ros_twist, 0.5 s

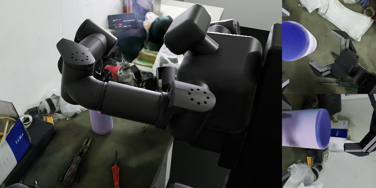R 397 -81 103, 64 75 -15, 76 -64 4, 107. L 391 -33 192, -2 -14 -99, -100 9 0, 107. Camera -90 791 996, 28 -71 -65, -93 -36 0

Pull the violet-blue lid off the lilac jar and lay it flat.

right_twist: {linear: {x: -0.017, y: 0.043, z: -0.007}, angular: {x: 0.12, y: -0.02, z: -0.02}}
right_gripper: {position: 0.107}
left_twist: {linear: {x: 0.000, y: 0.000, z: 0.000}, angular: {x: 0.00, y: 0.00, z: 0.00}}
left_gripper: {position: 0.107}
